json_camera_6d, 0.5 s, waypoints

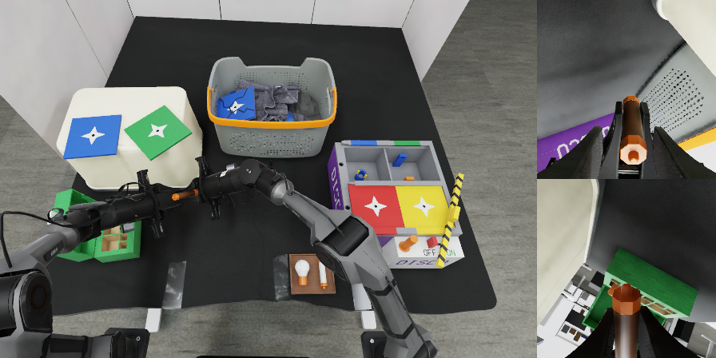R -208 39 820, -82 23 53, 27 96 -1, 15. L -235 49 787, 60 -14 79, -28 -96 4, 34. Camera 857, 2 -50 -87
{"right": {"position": [-0.208, 0.039, 0.820], "rotation": [0.513, -0.129, 0.848, 0.265, 0.964, -0.013], "gripper": 0.015}, "left": {"position": [-0.235, 0.049, 0.787], "rotation": [-0.752, 0.242, 0.612, -0.279, -0.959, 0.037], "gripper": 0.034}}

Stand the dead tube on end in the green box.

{"right": {"position": [-0.208, 0.039, 0.820], "rotation": [0.505, -0.129, 0.853, 0.264, 0.965, -0.010], "gripper": 0.000}, "left": {"position": [-0.233, 0.045, 0.792], "rotation": [-0.765, 0.230, 0.601, -0.272, -0.962, 0.022], "gripper": 0.034}}
